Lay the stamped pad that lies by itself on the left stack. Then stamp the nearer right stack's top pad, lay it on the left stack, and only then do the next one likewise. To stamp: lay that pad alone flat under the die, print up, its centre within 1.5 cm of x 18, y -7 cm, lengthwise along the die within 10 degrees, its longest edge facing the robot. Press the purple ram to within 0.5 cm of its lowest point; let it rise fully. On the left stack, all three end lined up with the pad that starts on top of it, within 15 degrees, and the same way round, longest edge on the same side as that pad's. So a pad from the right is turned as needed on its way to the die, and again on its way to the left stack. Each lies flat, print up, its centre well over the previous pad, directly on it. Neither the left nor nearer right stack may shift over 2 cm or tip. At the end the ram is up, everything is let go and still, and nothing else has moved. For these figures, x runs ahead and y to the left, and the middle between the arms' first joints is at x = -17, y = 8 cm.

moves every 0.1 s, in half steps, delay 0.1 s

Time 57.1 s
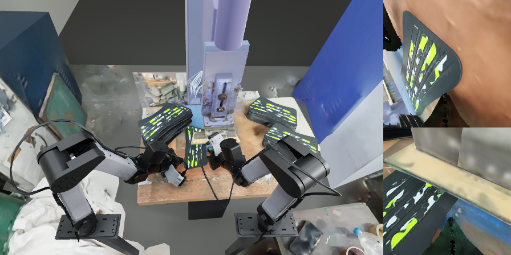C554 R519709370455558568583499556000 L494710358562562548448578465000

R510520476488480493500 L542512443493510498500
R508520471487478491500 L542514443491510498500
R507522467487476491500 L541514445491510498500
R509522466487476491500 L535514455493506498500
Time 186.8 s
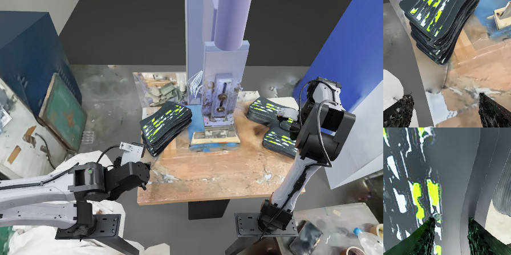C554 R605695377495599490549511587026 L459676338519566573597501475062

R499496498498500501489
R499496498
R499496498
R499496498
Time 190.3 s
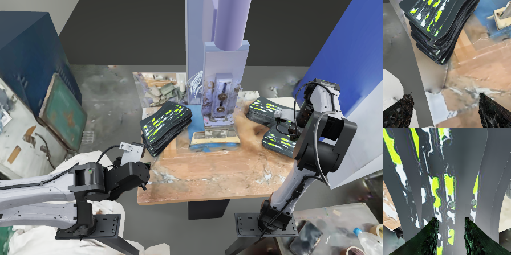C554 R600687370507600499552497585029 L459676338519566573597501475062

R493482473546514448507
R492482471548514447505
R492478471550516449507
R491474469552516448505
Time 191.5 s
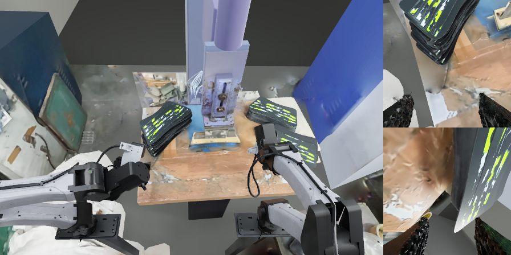C554 R590691350564569535534434567046 L459676338519566573597501475062

R520484528547516475500
R514494521541512476500
R513492517534510482500
R514488519532510487500
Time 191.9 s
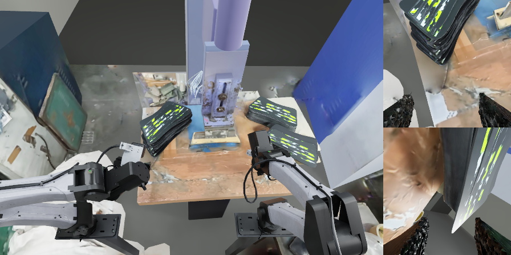C554 R591693352571559539529425560046 L459676338519566573597501475062

R515488523528508490500
R514494521525506493500
R516498519521506492500
R513492515519504493500
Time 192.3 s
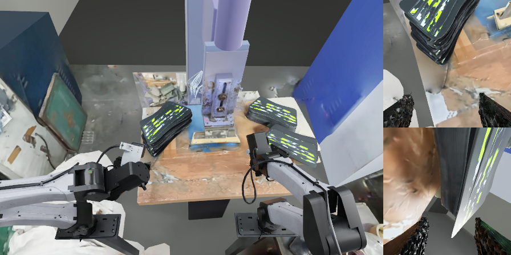C554 R591694354571556541529422555046 L459676338519566573597501475062

R512488513517504493500
R513486509517504493500
R512486507514504492500
R512486505514504492500
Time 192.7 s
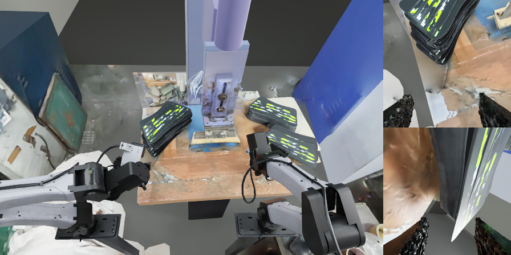C554 R591694355571556542530421554046 L459676338519566573597501475062

R512488505514504492500
R512488505514504492500
R512488505514504492500
R513488503512504492500
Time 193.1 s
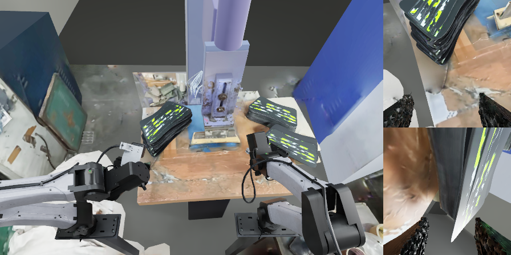C554 R591694355571556542530421554046 L459676338519566573597501475062

R513488503512504492500
R512486505512504492500
R510484507513504494500
R508484508513504494500
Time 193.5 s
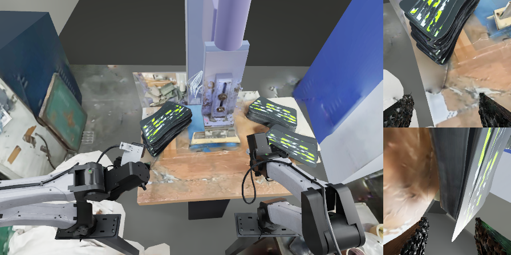C554 R592695354572555542529421554046 L459676338519566573597501475062

R508486506513504494500
R508486506513504494500
R508486506513504494500
R508486506513504494500
R508486506513504494500
R508486506513502494500
R506486507512502497500
R506488507512502497500
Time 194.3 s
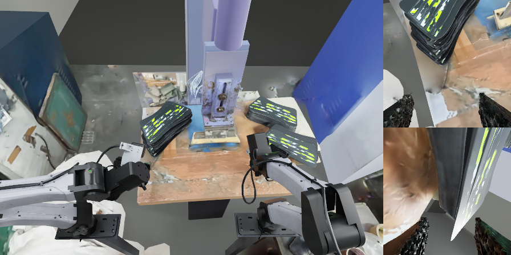C554 R592694354573555542529421554046 L459676338519566573597501475062

R506486507512502497500
R506486507512502497500
R506486507512502497500
R506486507512502497500
R517492522512502497500
R525496537512504497500
R524500541510502497500
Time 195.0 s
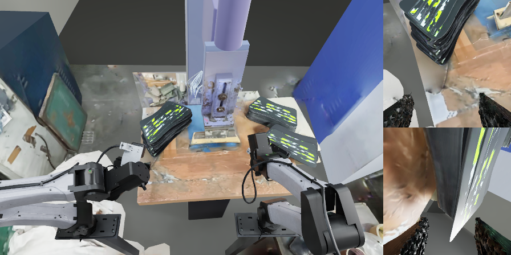C554 R593694355573553542529420552046 L459676338519566573597501475062

R514502542508498498500
R503496532508494500489
R496494522509494502489
R491490511507496502478
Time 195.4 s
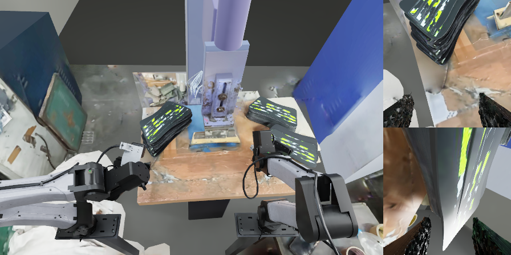C554 R597695359576551541528418551039 L459676338519566573597501475062

R489484505505496503484
R491470505505496503482
R493456504505498503489
R494448510505498503491
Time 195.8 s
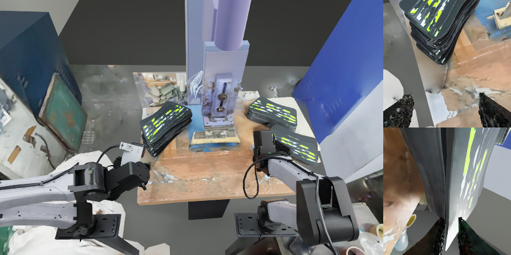C554 R597693358575551542527418550011 L459676338519566573597501475062

R497444518
R500448521503498503493
R501452520501496502494
R498452507
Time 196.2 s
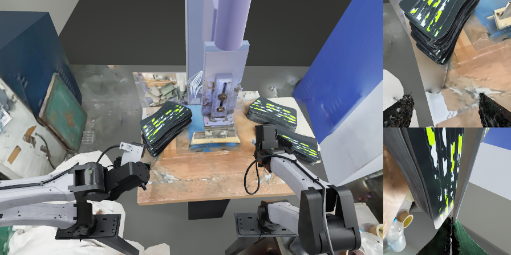C554 R597685361575549543528416547003 L459676338519566573597501475062

R490454493495496504500
R475456478495492504500
R463454473499490504500
R443464460501490504499
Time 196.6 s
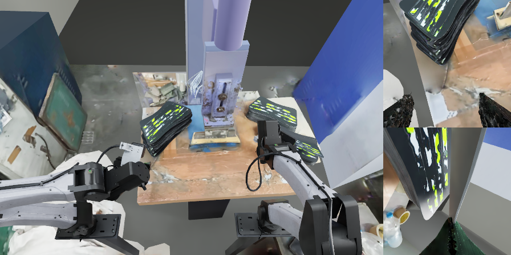C554 R595679359574551544526418550002 L459676338519566573597501475062

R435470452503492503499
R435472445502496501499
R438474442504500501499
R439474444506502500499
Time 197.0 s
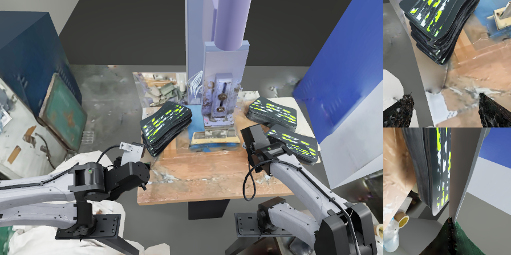C554 R583677354568553551522419554002 L459676338519566573597501475062

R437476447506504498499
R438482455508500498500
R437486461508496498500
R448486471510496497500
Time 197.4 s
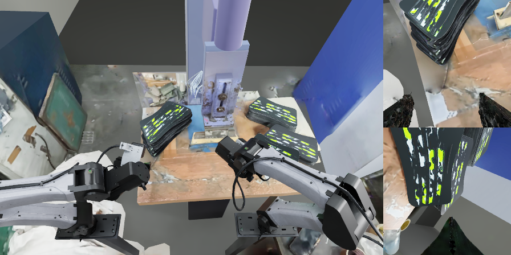C554 R567677348563552557517419556000 L459676338519566573597501475062

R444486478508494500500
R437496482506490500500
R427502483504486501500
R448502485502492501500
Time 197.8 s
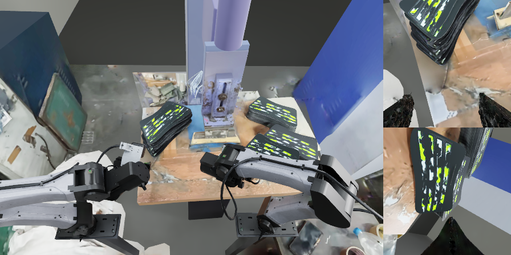C554 R555677346558550565511417554000 L459676338519566573597501475062

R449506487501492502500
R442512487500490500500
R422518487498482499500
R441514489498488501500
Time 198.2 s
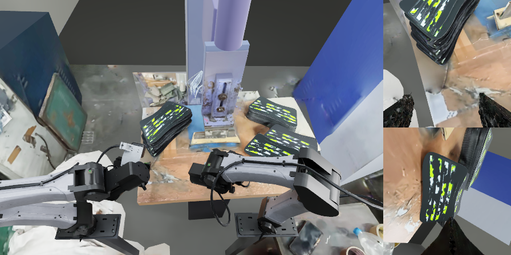C554 R546680345553549570505417555000 L459676338519566573597501475062

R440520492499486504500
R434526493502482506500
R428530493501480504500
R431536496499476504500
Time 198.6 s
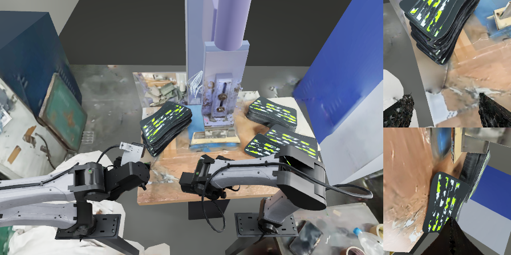C554 R537685344546549574501416555000 L459676338519566573597501475062

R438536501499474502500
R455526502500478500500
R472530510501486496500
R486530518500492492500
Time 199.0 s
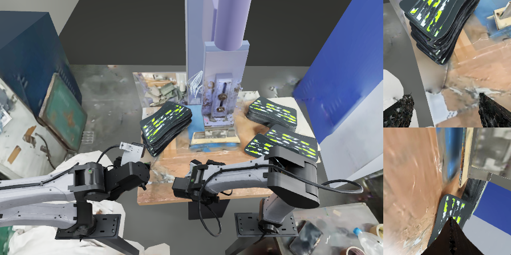C554 R529689344537552577500417556000 L459676338519566573597501475062

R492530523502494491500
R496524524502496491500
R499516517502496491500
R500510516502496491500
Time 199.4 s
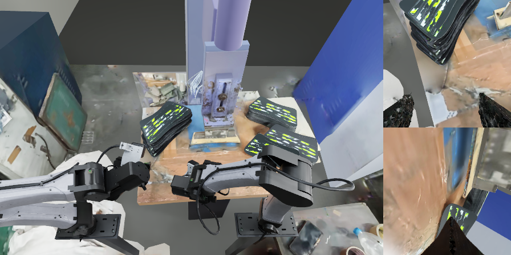C554 R527693346535552577499417556000 L459676338519566573597501475062

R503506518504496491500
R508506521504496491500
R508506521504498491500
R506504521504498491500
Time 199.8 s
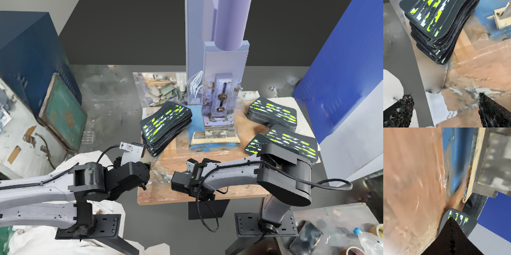C554 R527695349535552578499417556000 L459676338519566573597501475062

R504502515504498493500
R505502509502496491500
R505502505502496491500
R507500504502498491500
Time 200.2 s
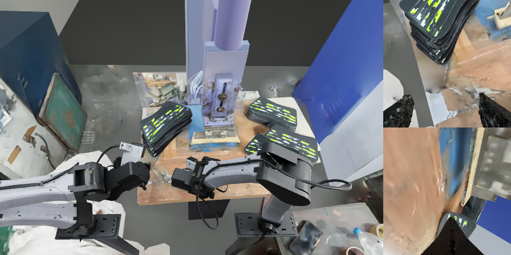C554 R526695351534552578498417556000 L459676338519566573597501475062

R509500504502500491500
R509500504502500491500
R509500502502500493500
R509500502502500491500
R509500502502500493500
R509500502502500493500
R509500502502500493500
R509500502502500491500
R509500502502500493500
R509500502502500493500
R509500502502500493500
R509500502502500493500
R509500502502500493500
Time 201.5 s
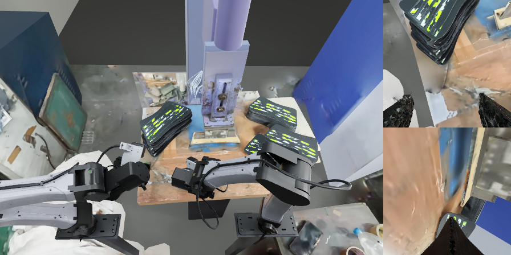C554 R526695351534552578498417556000 L459676338519566573597501475062

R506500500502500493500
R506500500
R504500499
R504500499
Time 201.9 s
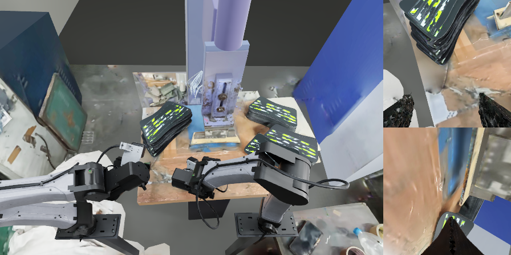C554 R527695351535550579496417555000 L459676338519566573597501475062

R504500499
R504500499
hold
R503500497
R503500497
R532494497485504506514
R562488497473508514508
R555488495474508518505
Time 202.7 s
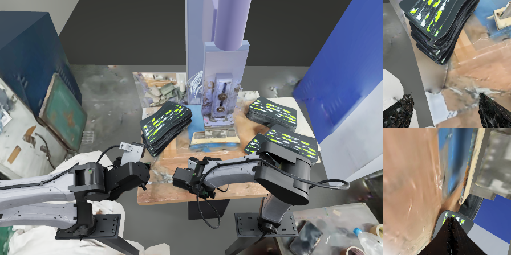C554 R532695352538553576497419558010 L459676338519566573597501475062

R548484493468506526504
R551492490459504524507
R544500488462502519505
R548496487461500523508
